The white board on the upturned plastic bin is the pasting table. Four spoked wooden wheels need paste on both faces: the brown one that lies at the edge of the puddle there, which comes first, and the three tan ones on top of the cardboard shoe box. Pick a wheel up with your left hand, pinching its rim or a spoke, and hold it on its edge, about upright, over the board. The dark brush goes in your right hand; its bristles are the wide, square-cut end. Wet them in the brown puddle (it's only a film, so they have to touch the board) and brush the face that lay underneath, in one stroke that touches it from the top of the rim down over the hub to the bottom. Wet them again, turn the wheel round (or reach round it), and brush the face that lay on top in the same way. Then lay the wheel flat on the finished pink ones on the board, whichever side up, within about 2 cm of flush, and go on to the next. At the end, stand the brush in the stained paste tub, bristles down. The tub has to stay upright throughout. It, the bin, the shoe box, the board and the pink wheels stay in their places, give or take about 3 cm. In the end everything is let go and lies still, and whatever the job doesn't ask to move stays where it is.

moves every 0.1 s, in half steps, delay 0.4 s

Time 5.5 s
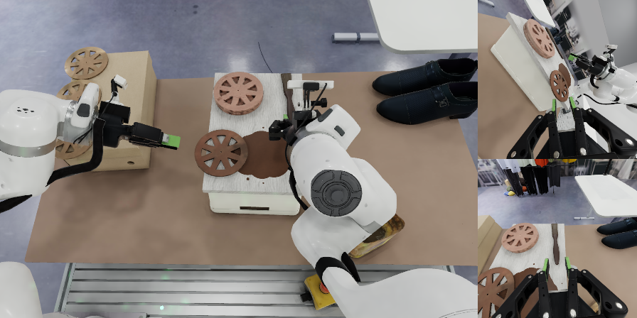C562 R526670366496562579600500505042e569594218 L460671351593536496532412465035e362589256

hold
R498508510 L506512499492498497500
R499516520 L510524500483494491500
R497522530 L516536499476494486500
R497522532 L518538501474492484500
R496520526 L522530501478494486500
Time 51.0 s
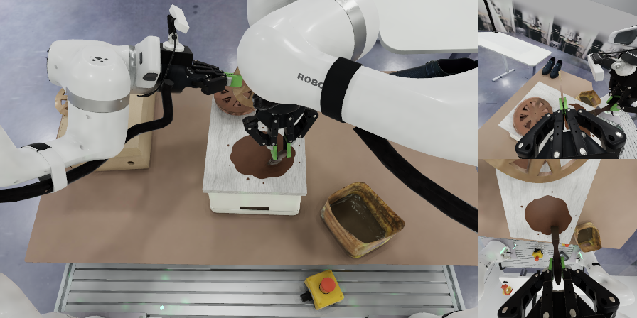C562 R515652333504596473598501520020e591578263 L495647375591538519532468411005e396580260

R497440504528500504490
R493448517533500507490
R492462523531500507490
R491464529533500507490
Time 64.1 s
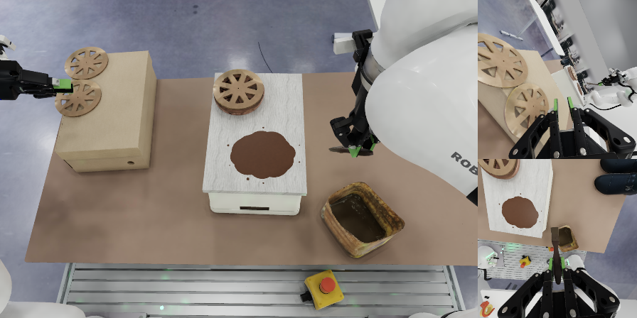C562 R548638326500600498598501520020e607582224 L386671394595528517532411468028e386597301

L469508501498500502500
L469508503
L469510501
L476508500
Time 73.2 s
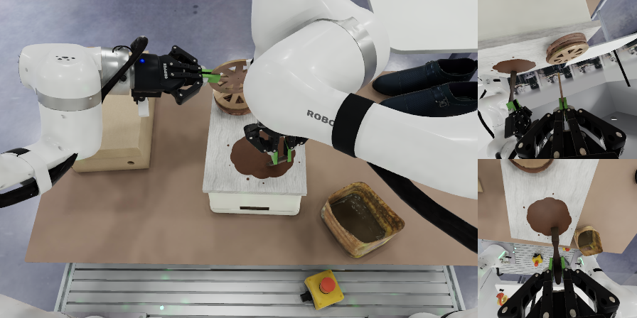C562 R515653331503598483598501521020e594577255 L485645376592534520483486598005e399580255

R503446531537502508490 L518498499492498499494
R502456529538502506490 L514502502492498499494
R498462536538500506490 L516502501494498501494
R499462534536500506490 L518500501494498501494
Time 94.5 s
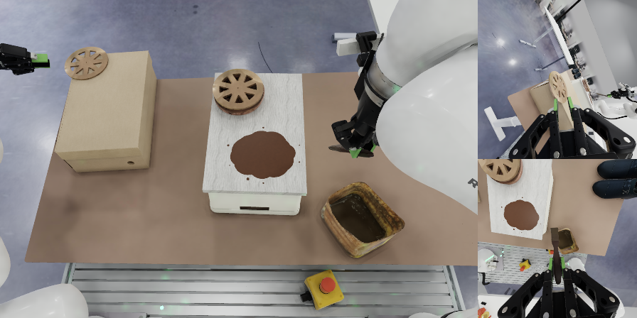C562 R548638326499600504598501520020e612583222 L359680425592531524537410475028e364626317

L502506500493498491508
L506514501489496482508
L506524501486496473506
L506524503482496471500
L508520503482498471500
L508520503482496471500
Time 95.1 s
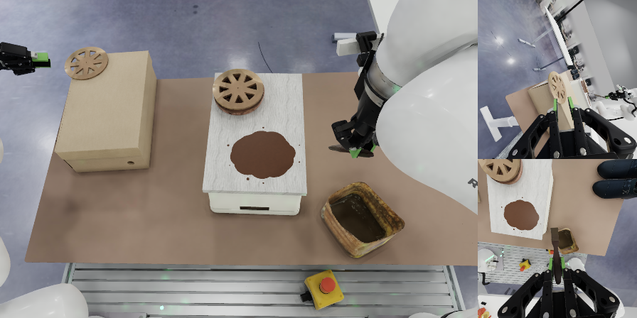C562 R548638326499600504598501520020e612583222 L360680425593528524533408478033e364627318

L512520504484496473500
L515518504485496477500
L521508505492500489500
L521502507
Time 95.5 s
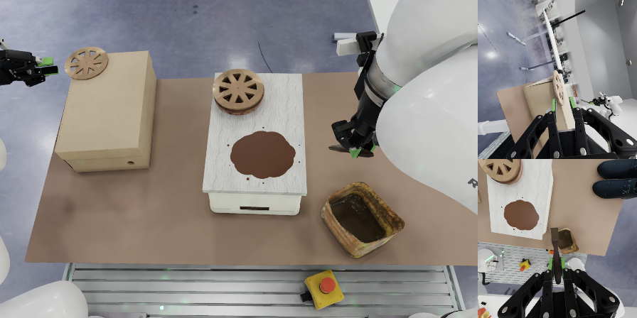C562 R548638326499600504598501520020e612583222 L362685426596511525513401492036e360635319

L511498506
L512502504
L510502500
L510502502
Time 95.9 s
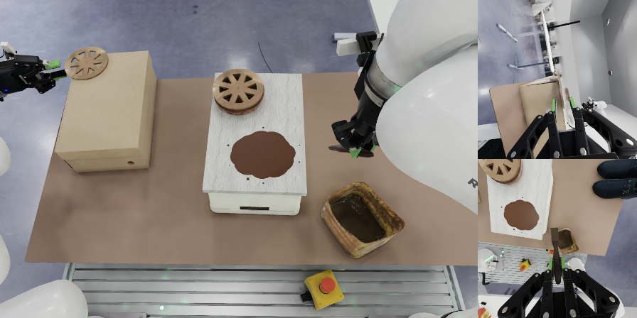C562 R548638326499600504598501520020e612583222 L366688427597500526500400500036e359639320

L510502502
L512502502
L516502503
L516502503
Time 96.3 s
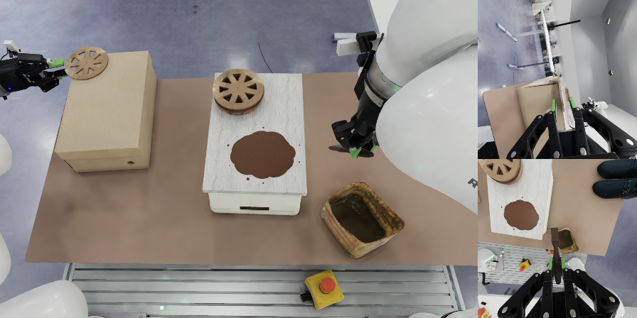C562 R548638326499600504598501520020e612583222 L368688428597500525500400500036e360638321

L508502501
hold
hold
hold
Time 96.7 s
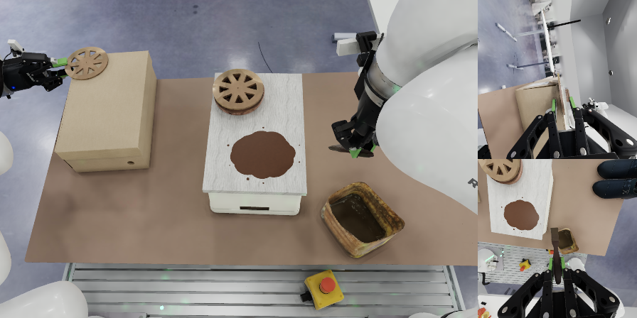C562 R548638326499600504598501520020e612583222 L370688428597500525500400500036e361637321

L498502498500498500464
L500502498500500500464
L500500498500500498466
L500498500500500500476
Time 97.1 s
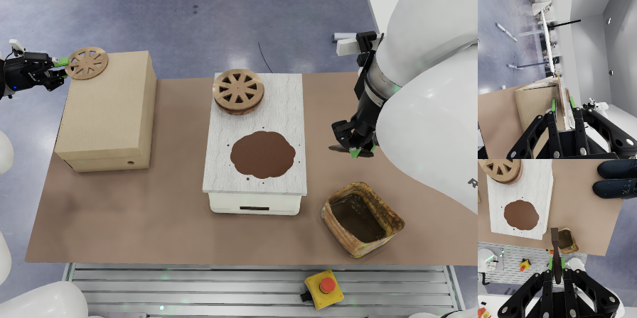C562 R548638326499600504598501520020e612583222 L371688428597500526500400500036e362637321

L498500500500500500485
L500500500500500500493
L502480500500500500494
L502462498498500500494
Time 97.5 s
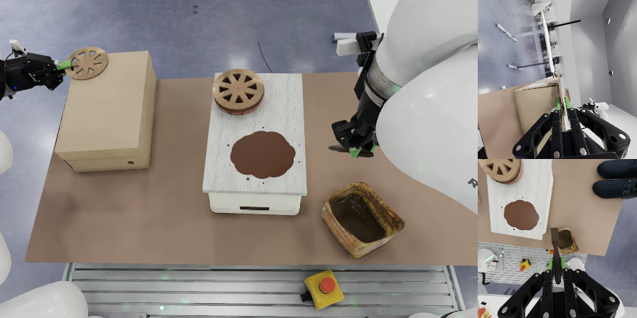C562 R548638326499600504598501520020e612583222 L371688428597500526500400500011e362636321

L515442492494500499494
L531440485490500498494
L526464488494500499494
L530476487492498499494
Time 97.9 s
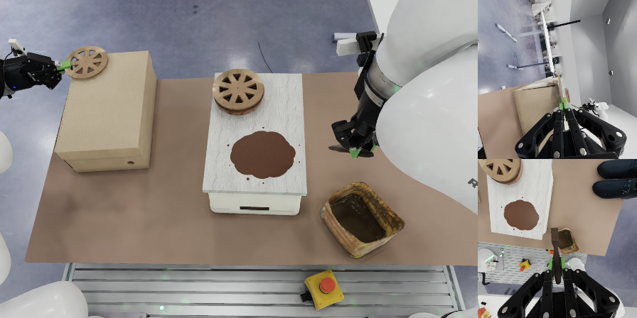C562 R548638326499600504598501520020e612583222 L371686428597500526500400500006e362635320

L538476480486498498494
L553462474484498499494
L554458476484498501494
L549466473484500497494
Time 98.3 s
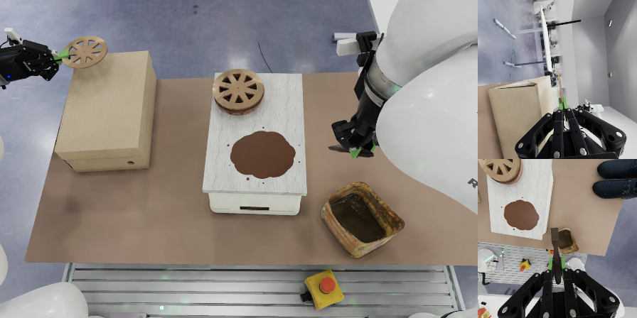C562 R548638326499600504598501520020e612583222 L376676426597501525499400506006e366624317

L548470475484500497494
L550466476484498499494
L552464476484498499494
L551466474484498497494
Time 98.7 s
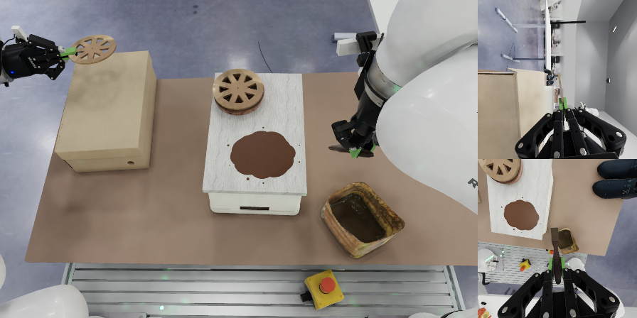C562 R548638326499600504598501520020e612583222 L386668421597503525498402518006e372612312

L548468475484498497494
L550466476484498499494
L553466474484498499494
L553470474482498499494
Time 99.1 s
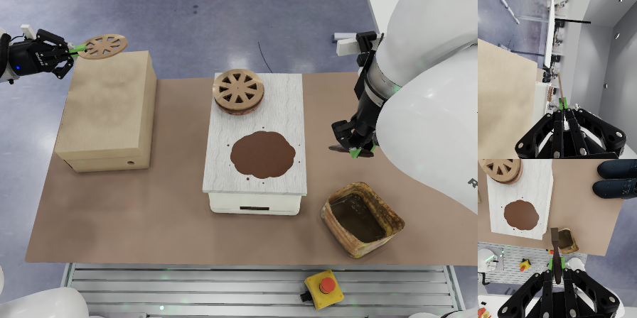C562 R548638326499600504598501520020e612583222 L397661416597504525497404529006e378603305

L553474474482498499494
L555474474482498499494
L555474474482498499494
L555478474482496499494
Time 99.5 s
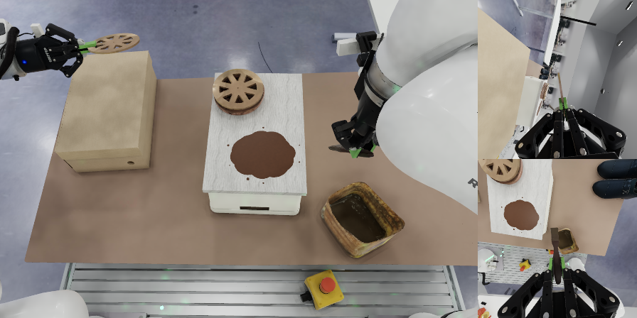C562 R548638326499600504598501520020e612583222 L408654411597506525495409541006e384595297

L557480475480496499494
L559480475480496501494
L558482477480496501494
R480506501496500499490 L556484477478494500494
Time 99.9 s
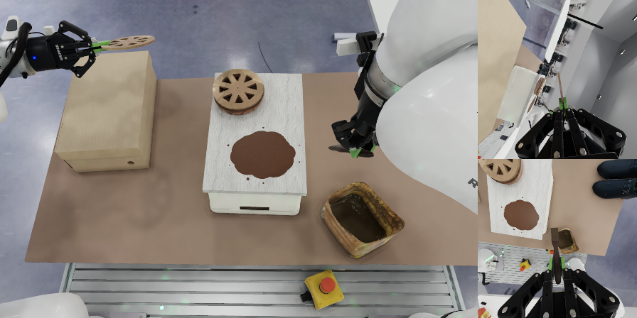C562 R548638326499600504598501520020e612583222 L420648406597509524494415553006e389589288

R459512502494500499490 L559488475478494499494
R439516502490500498490 L559488475480494499494
R435516504490500498490 L561490475478496500494
R433516503490500498490 L559492475478494500494
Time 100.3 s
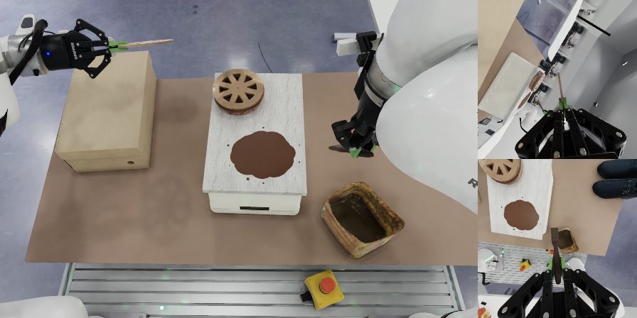C562 R547638326499600504598501520020e611583223 L432645400596513524494425566006e393585279

R433518501490500496490 L558492477478494500494
R433518501492502497490 L559496475478494500494
R433516501492502497490 L560498477478494500494
R441518505492500499490 L560502477475494502494
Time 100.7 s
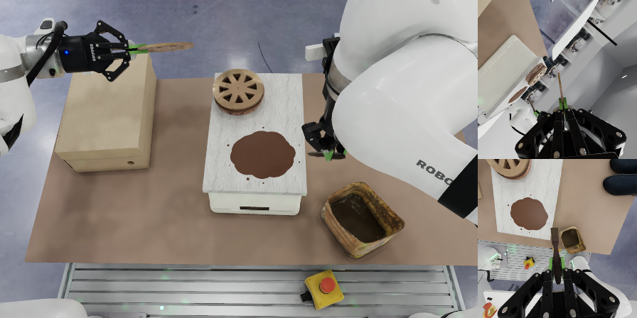C562 R535642326500600497598501521020e607580232 L445642395595517524492437577006e396582270

R448522508492500499490 L561502475475494502494
R468526511 L558502477477494502494
R480526511 L558502477478492500494
R494526513 L560504477476492500494
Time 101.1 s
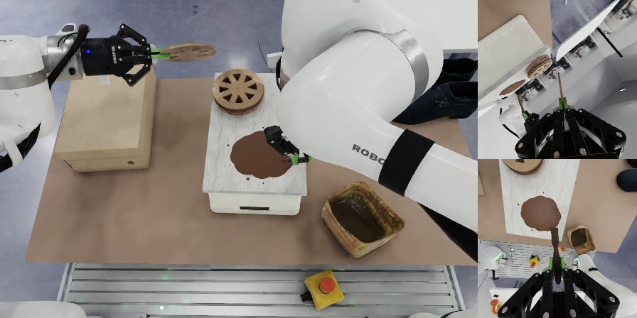C562 R522646327502600491598499520020e601577244 L458642390594522524489451587006e399581264

R496528514 L561504475475494502494
R496518510 L558502477475494502494
R499508504 L558502477477494502494
R500508502 L552502480479494503494
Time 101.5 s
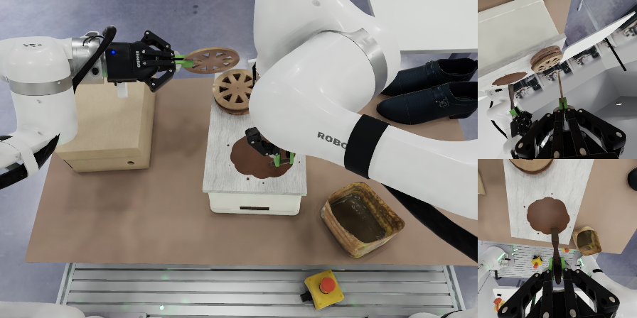C562 R515651329503599488598500520020e597577251 L471643385593528523486468594006e401580259

R500508502 L543502483482496501494
R500484500496500499490 L532500489486496500494
R503460496492500499490 L526502490490498500494
R502436511508500501490 L521502493492498501494
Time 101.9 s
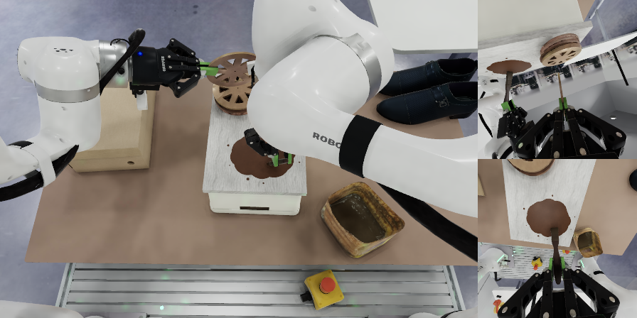C562 R515653330503599488598500520020e596577252 L484644379592533521483485597006e402580256

R502430525525500506490 L517502497494498501494
R502462514522500503490 L508502499
R502472514521500505490 L509500497496498501494
R499468534529500507490 L509500497494498501494
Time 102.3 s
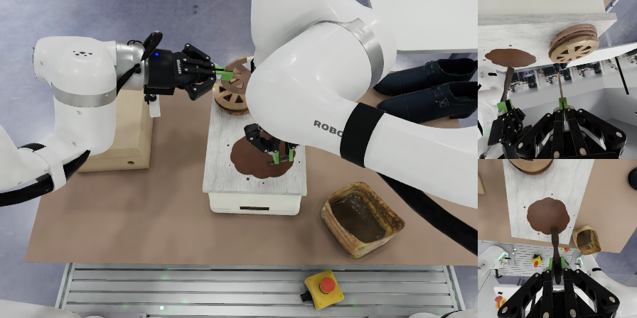C562 R515648331503599487598500520020e596577253 L491644376591536519481494598006e403580256

R504450537539500508490 L513500496494498501494
R506452527536502506490 L513502496
R501478520522502503490 L509502497
R501484520518500503490
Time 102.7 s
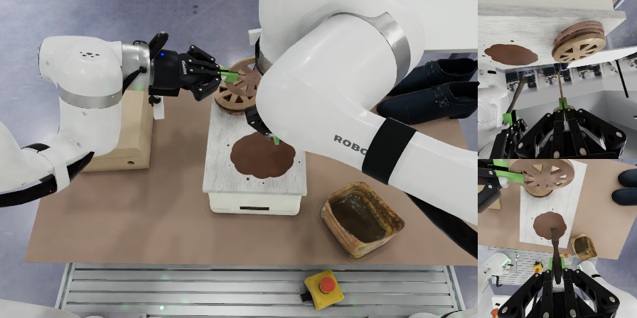C562 R515638336499600505598500520020e599577246 L493644376591537519480497598006e404580256

R500478522519500505490
R503472519521500505490
R504482511516500503490
R502488514514500502490
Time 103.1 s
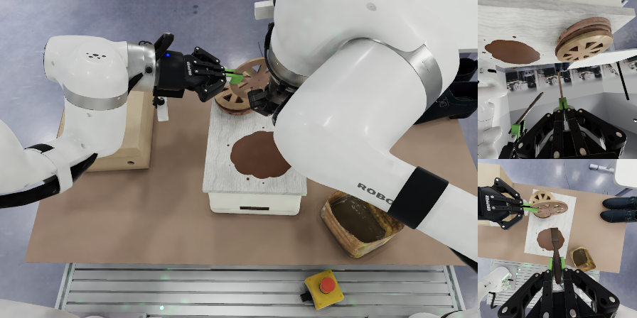C562 R515629341495596526598500520020e602578237 L495644375591538519480499598006e404580256

R500490510510500502490
R501490508510500502490
R503488509510500502490
R503490509510502502490
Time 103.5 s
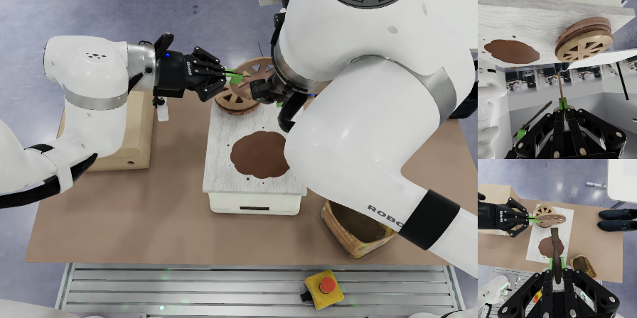C562 R515624345492592539598500520020e603579233 L495644375591538519480499598005e404580256

R503490509510502502490
R501494506506500501490
hold
hold
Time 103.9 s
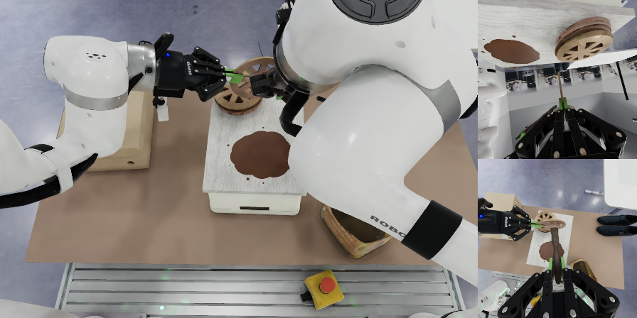C562 R515622347491589545598500520020e604580231 L495644375591538519480500598005e404580256

hold
hold
R492504511504500501490
R486506524508500501490
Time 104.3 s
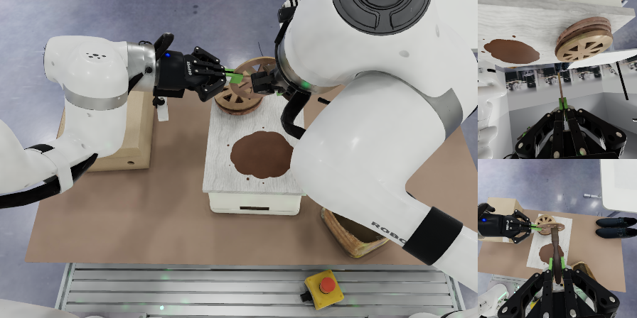C562 R515621348491587548598500520020e604580230 L495644375591538519480500598005e404580256

R486514522
R492516513
R495520505
R493526503
R489538502
R488542502
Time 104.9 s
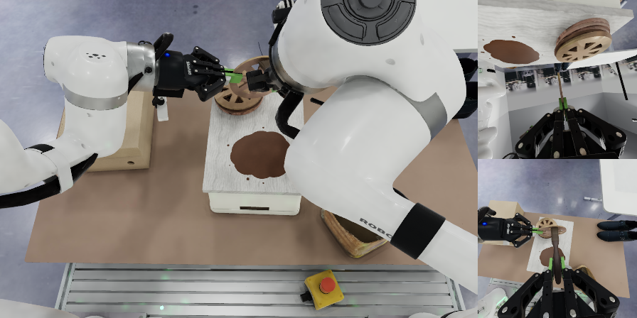C562 R513623351490586550598500520020e602580231 L495644375591538519479500598006e404580256

R487546504
R487546504
R487546504
R485548504
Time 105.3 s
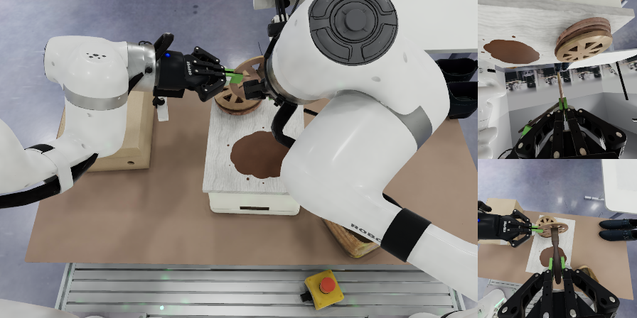C562 R512629351490586550598500520020e602580232 L495644375591538519480499598006e404580256

R485550504
R483548503
R486544502
R486544502
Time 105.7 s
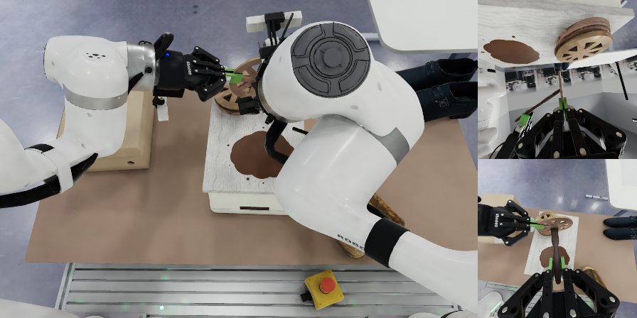C562 R509638351490586550598500520020e600579233 L495644375591537519480499598006e404580256

R488538500
R490532498
R501502478490500498490
R509480457478500497490 L498502502
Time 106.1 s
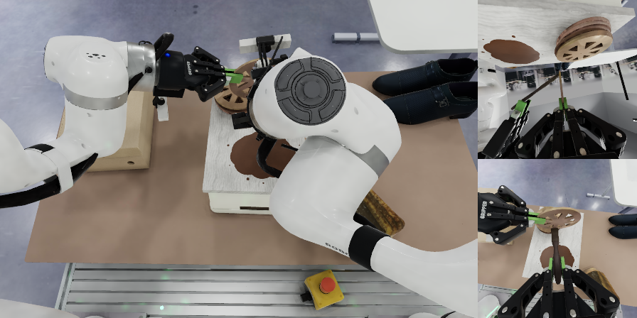C562 R507648350490586550598500520020e598579235 L495644375591537519480499598006e404580256

R517466442469500493490
R519474444467500493490
R522490453465500492490 L498500502539516508494
R520494461464498494490 L500500502580534517494
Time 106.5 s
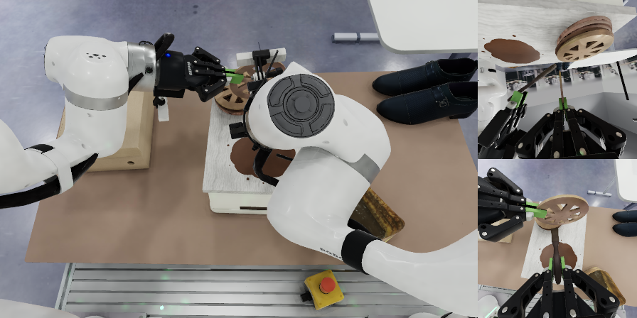C562 R506653347491588546598500520020e598579237 L496644375591537519480500598006e404580256

R518496460465498492490 L500502502590538518494
R518494460465500492490 L500502502590538518494
R518500464467500493490 L500502502592538519494
R517504472470500495490 L502502502592538519494
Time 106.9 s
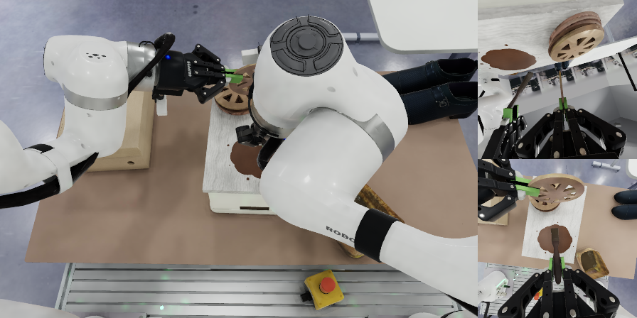C562 R510649336495597523598500520020e600578238 L495644375591538519489477597006e404580256

R508516489482500497490 L502502500592538519494
R500524502490498498490 L500502502592540519494
R496528510 L500502502592538519494
R498528514 L502502502592538519494
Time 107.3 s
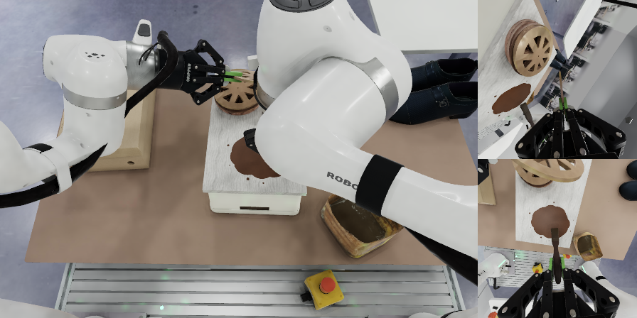C562 R515649329500600499598500520020e599577244 L495644375591538519521421557006e404580256

R499512508 L502504500592538519494
R501512506 L500502502593540517494
R501510506 L500502502593540517494
R501510506 L502502502594540519494
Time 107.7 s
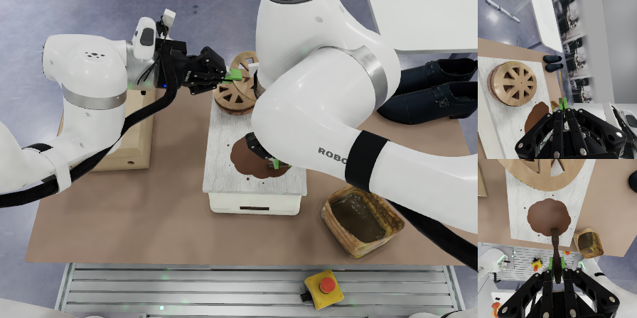C562 R515653329501600492598500520020e598577249 L495644375591538519541410484006e403580256

R503492496504500499490 L502502502594538519494
R504472486506500499490 L502502502592538519494
R499446496518502503490 L500502502551522510494
R494432509528502504490 L500504500512506502494
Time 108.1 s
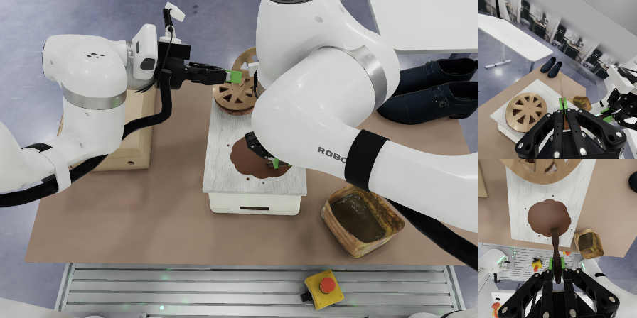C562 R515653329501600492598501520020e598577248 L495644375591538518536452420006e403580256

R496456515522500503490
R493464521520500503490
R488456539527500506490
R492462525522500503490
